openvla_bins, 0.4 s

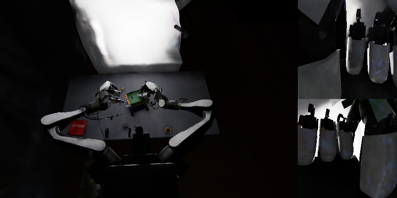R -65 -39 1220, -97 12 20, 1 88 -48, 0, tips 40 85 66, 40 60 72, 24 76 9, 40 74 -4, 55 73 -17. L -213 -57 1189, 83 -21 52, -51 -67 54, 3, tips 34 -85 68, 32 -54 71, 19 -71 12, 33 -72 -1, 47 -71 -13. Camera 1194, 1 -48 -88

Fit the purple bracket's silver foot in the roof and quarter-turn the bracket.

128 128 128 128 128 127 0 128 128 128 128 128 128 128 128 128 128 128 128 128 128 128 164 137 117 131 148 135 0 128 128 128 128 128 128 128 128 128 128 128 128 128 128 128
